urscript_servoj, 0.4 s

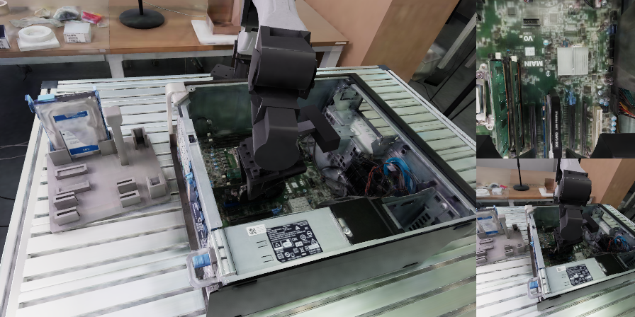R joints 18 140 132 -83 -11 -106, 458 138 85, -8 19 -98, 84 54 4, 37. Camera 799 167 512, -68 -12 -72, -29 95 12
servoj([0.3082, 2.4355, 2.2984, -1.4535, -0.1998, -1.8442])
rq_move(126)

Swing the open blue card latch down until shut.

servoj([0.3168, 2.4127, 2.3304, -1.5082, -0.2344, -1.8378])
rq_move(128)
